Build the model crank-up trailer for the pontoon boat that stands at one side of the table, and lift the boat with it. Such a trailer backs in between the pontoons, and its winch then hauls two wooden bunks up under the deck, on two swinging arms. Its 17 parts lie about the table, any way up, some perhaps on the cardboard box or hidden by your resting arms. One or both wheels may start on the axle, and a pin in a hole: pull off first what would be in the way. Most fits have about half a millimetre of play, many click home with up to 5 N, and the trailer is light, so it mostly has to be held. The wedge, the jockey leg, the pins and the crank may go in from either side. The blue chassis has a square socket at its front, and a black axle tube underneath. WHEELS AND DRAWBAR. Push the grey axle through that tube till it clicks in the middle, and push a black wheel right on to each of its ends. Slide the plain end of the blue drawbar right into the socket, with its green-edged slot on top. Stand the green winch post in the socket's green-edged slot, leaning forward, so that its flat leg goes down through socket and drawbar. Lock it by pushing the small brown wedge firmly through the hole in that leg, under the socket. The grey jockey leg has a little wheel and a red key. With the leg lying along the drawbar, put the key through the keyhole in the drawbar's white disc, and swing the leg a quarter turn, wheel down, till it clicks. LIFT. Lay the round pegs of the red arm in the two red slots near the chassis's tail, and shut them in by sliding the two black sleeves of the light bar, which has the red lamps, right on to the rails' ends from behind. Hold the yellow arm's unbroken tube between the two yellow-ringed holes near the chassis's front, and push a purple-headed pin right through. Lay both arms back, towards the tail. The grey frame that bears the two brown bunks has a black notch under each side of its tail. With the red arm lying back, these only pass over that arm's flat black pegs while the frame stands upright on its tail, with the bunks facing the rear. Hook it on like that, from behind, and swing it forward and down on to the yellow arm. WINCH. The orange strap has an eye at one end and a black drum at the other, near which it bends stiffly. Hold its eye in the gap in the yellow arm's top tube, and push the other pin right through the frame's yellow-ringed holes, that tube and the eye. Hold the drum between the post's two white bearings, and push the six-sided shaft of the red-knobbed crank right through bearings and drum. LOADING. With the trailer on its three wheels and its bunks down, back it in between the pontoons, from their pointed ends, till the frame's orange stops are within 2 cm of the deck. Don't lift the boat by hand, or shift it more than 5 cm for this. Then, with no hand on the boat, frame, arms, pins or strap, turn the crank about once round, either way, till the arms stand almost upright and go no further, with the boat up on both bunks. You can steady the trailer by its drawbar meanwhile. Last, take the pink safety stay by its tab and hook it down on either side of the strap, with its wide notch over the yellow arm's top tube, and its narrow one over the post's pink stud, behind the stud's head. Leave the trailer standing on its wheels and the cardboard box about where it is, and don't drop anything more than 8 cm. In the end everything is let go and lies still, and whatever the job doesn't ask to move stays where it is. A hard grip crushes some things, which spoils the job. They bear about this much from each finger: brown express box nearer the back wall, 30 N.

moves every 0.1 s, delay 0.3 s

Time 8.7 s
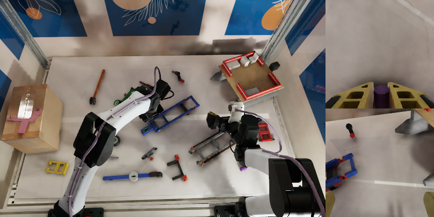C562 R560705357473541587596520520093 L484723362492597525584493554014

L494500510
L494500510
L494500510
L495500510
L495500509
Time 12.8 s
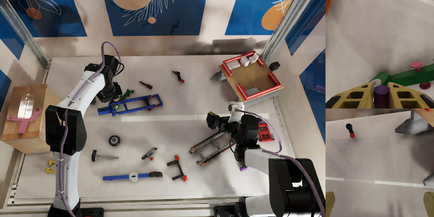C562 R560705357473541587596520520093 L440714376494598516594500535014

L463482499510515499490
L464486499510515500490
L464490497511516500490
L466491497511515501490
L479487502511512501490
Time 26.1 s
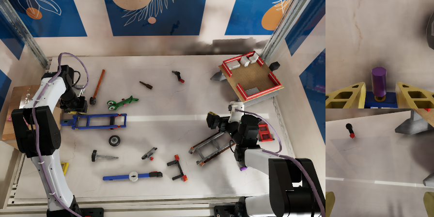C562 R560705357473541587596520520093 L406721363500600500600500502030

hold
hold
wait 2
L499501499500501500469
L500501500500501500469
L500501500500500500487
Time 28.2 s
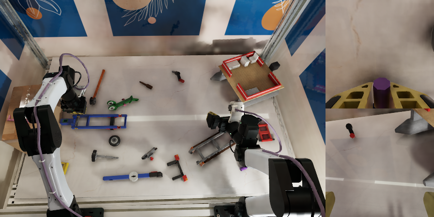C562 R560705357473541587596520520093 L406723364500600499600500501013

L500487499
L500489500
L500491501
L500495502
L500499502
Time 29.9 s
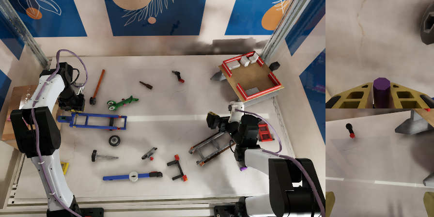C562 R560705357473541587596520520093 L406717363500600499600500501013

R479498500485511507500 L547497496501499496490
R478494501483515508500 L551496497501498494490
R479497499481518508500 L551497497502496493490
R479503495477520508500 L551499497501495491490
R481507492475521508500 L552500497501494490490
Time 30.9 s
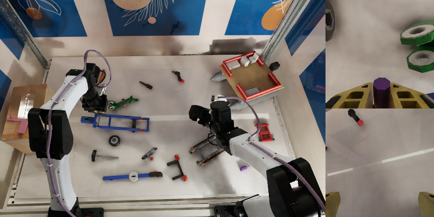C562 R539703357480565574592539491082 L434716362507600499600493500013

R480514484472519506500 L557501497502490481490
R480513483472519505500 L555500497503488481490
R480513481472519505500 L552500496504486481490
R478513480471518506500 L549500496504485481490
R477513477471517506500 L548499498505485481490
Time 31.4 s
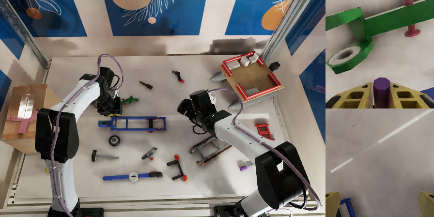C562 R528706356485582555582542461082 L451718359522598500597478507013

R476513476470516507500 L547499499505484481490
R475512474470516507500 L546499498506483482490
R474511474469516507500 L542497499506484483490
R473511473469516507500 L538496501506485484490
R474511472469515506500 L528496505505489487490
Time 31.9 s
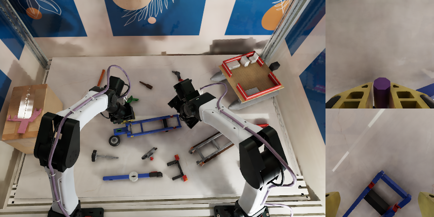C562 R517707356484592535567536435082 L466721353536593507591464521013

R477510471470514505500 L520494508504493490490
R484509471474511503500 L514492509504496492490
R488508472476509502500 L512492508504498493490
R490507474479508502500 L511493506503499493490
R490506476481507501500 L511493505503500494490
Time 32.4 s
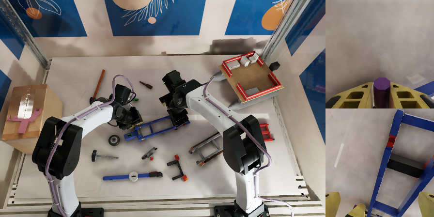C562 R506708355477596514551524417082 L473722351542590515584456532013

R491506477482506501500 L510494503503500495490
R493506478484504500500 L507496502502500496490
R493506479484504500500 L505498500
R493506479484504500500 L502500500
R492506479484504500500
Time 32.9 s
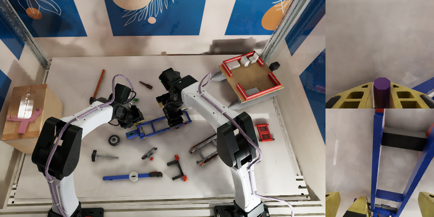C562 R501709353473596503541515410082 L475721353545587518581451532013

R495506479486502499500
R498506479487501498500
R500506480489500497500
R501506481490500497500
R501506481490500497500
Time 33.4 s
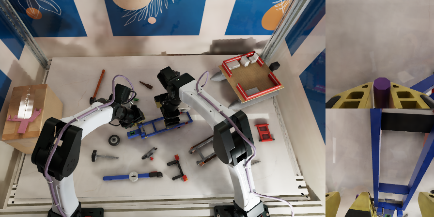C562 R498709353469595498537510408082 L476720353547586519580449532013

R501506481490500497500
R502505483492500497500
R503504487494500498500
R503501492496500498500
R503501495
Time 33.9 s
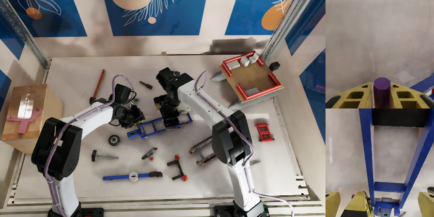C562 R498710350470595493537505407082 L476720353547586519580449532013

R502501498
hold
hold
hold
hold
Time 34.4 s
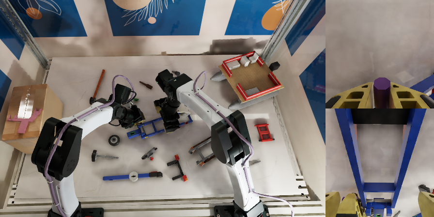C562 R498710347472595489537500407082 L476720353547586519580449532013

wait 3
R499507500
R497514499501500499500
R495519499
R495523498501501498500
R496524499
R498521500502501498500
R499516502503501498500
R500515503503501498500
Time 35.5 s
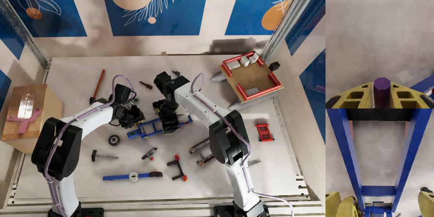C562 R497714346472595488537499407082 L476720353547586519580449532013

R499515502502501498500
R500517502
R500518501
R501515501
R502512501
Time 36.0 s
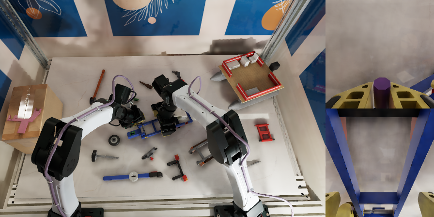C562 R495717346472595488536499407082 L476720353547586519580449532013

R502509501
R503509501
R503509501
R503509501
R503507501
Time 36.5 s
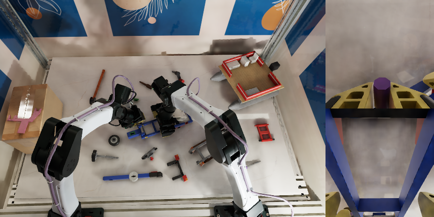C562 R495719346472595488536499407082 L476720353547586519580449532013

R501503502
R501501502
hold
hold
hold
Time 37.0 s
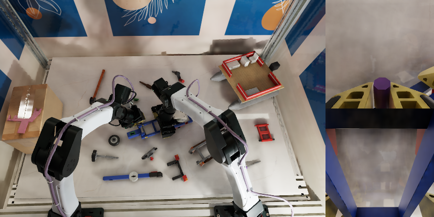C562 R495721346474596489536499407082 L476720353547586519580449532013

hold
hold
R500499499500500500460
R500499499500500501460
R500499500500500501460
R500498500500500501460
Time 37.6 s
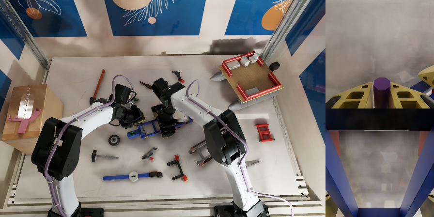C562 R495721346474596490536500407073 L476720353547586519580449532013

R500498500500500501460
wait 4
R501500496499499499490 L498499504501500501490
R502501493498498499490 L497498507503499501490
R504500488496498498490 L495496512504498501490
R505499484495497498490 L493494517505498501490
R505498483495498498490 L492493518505498501490
R506497483495498498490 L494492518505498501490
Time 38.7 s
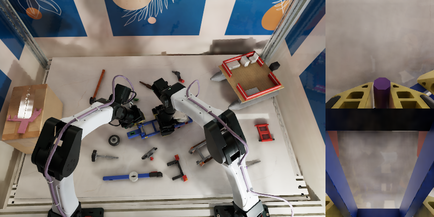C562 R495721346474596490536500407064 L476720353547586519580449532013

R505495485495498498490 L494490520505498501490
R505494485495498498490 L493488523505498501490
R506492485496499498490 L492487525505498501490
R507491484496499497490 L492486528505498500490
R508490483496499497490 L492486531506498499490
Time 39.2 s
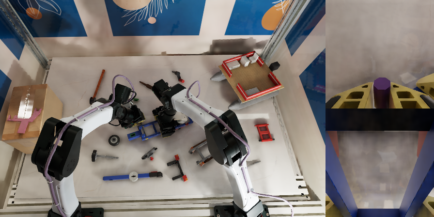C562 R496721344474596489537499407064 L476720353547587518581450532013

R508491484496498496490 L492487531505497499490
R509493482496498496490 L493490530505497498490
R509494482496498495490 L494491528504498498490
R510493481495499495490 L494491528504498498490
R509492483496499495490 L494491527503498498490
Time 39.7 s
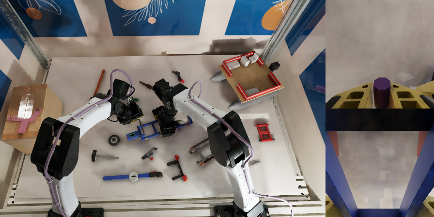C562 R496718343471595489537500407064 L474717356545587519582451531013

R510492482496499495490 L495491526503498498490
R510493481496499495490 L495492525503498498490
R510493481496498494490 L495493524503498497490
R509493483496498494490 L495494523502498497490
R506491490498499496490 L497499515500499497490
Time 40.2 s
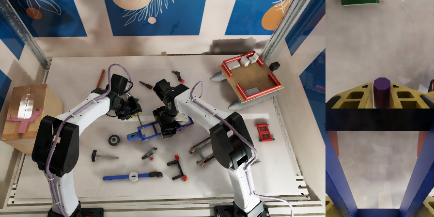C562 R496716341471595488537500407064 L473714360544587520582452530013

R503488498501500498490 L499506506497500498490
R501487503503501500490 L500512500494501498490
R501486505504502500490 L501512498493501498490
R500486506504502501490 L501512500494501498490
R499485506504502501490 L501511502495501499490
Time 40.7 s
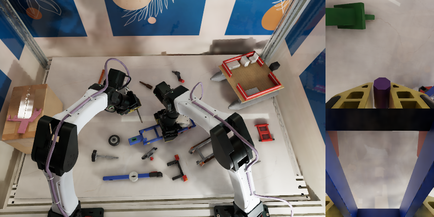C562 R498717338474596486537496407064 L472710364546586524581449529013

R498484507504501502490 L500511504496500499490
R498484506504501502490 L500511505497500499490
R498484506504501502490 L500511504
R498484506504501502490 L500511505
R498484506504501502490 L500509504
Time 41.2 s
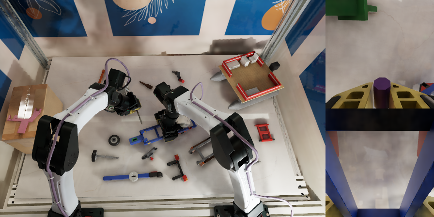C562 R499718338475596486537496407064 L472710363546586520581450530013

R498485506504501502490 L499505504
R498487505503501501490 L498500503
R498492504 L498498502
R498496504
R499498502
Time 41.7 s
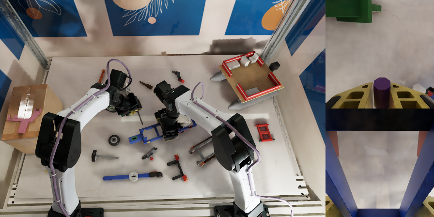C562 R498715339474596488536498407064 L473713363547587518581450532013

hold
R501501499
R501502498
R501502498
R502502498
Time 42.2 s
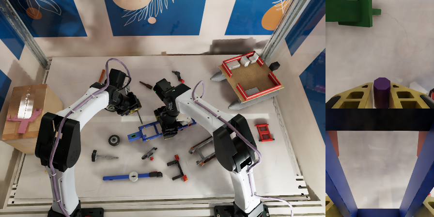C562 R498713340473596491535501407064 L473713364547586518580450532013

R501502498
R501502498
R501502499
R500502500
R500502500
R500502500 L491497499500503502490
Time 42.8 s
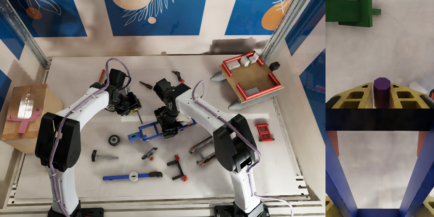C562 R498713340474596490535500407064 L473713364547586518580450532013

R500502500 L483494499501507505490
R500502500 L470492497501512508490
R500502500 L461491498502516511490
R500502500 L454494494501519513490
R500502500 L451499491500521516490
R500502500 L462504489499517514490
R500502499 L461508488498518515490
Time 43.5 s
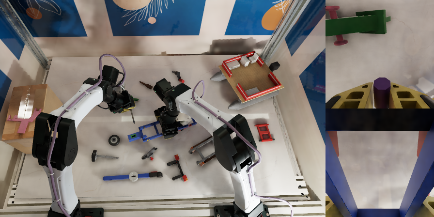C562 R498713340474596490535500407064 L464710364544588515586454522013

R500503499 L458510488497520516490
R500503499 L464509491498516513490
R500502499 L459509491498517514490
R500502499 L456510489498519516490
R500502499 L463509491498516514490
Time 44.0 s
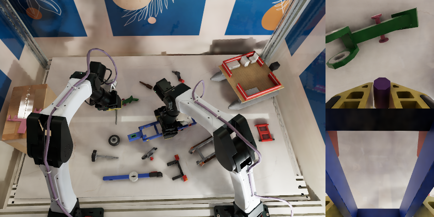C562 R498713340474596490535500407064 L450709363534593509594465501013

R500502499 L459511492498517515490
R500502499 L456512491498519515490
R500502499 L463511492497516513490
R500502499 L459513491497517514490
R500502499 L459514491497518515490
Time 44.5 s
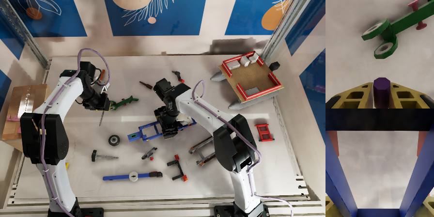C562 R498713340474596490535500407064 L437710361523597505596478482013

R500502499 L463513492498516514490
R501502500 L464516491497514513490
L469519490496512512490
L472520490496511511490
L475519492497510510490
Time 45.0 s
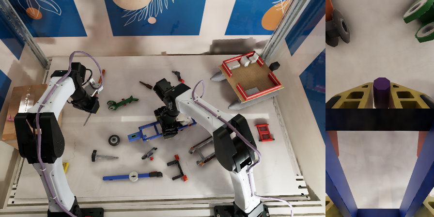C562 R498713340474596490535500407064 L424712361512599504593491464013

L481517495498507508490
L486517497498504507490
L490518498498502505490
L491520498498501505490
L491521497498501504490
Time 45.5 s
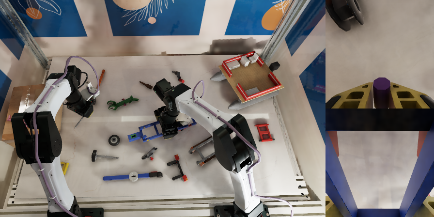C562 R498713340474596490535500407064 L417715359504600501588497453013

L491521497498500505490
L491520497498500504490
L491517497498500504490
L492514497498500504490
L492512497498499504490
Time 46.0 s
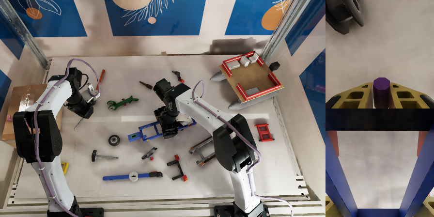C562 R498713340474596490535500407064 L416719359503600501587498451013

L493511497498499504490
L493511496498499504490
L493511496498499504490
L494509496498499503490
L495506498
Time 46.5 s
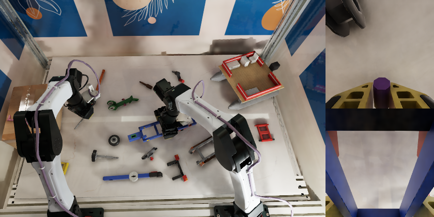C562 R498713340474596490535500407064 L416720359503600502587498451013

L497502499
hold
hold
hold
hold
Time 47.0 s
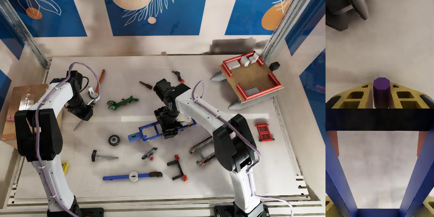C562 R498713340474596490535499407064 L414723358500600500587500451013

L501502500
L501505500
L501506500
L501505501
L501503501
L501503501
L501502501
L501502501500500501514
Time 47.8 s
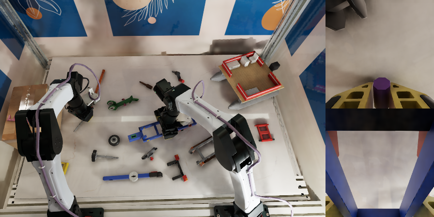C562 R498713340474596490535499407064 L414724358500600500587500451013

L501502500500500501512
L501502500500500500510
L504503498
L504503498
L504503498
L503503498
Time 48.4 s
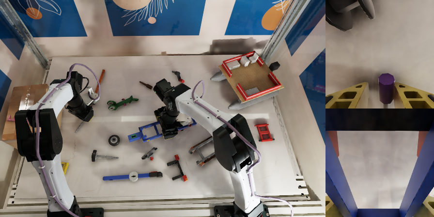C562 R498713340474596490535499407064 L413724359498600501587502451024

L503503498
L503503498
L502503498
L502503498
L502503498
L502502498
L502502498
L502503498
L502503498
L502502498
L502503498
L503503498
L502492498
L502482497
L502471497
L503460496
L505458492500505497500
L507459487502510496500
L509464476502517494500
